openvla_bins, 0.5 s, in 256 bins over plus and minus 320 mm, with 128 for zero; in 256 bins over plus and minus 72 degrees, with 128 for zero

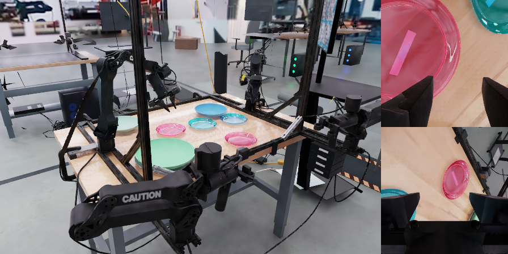R 337 -154 1458, -12 95 -30, -11 -31 -94, 80. L -97 -94 1412, 48 82 31, 87 -42 -26, 35. Camera 611, 0 -91 -41

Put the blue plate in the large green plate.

128 128 128 128 128 128 255 159 122 173 132 92 106 111
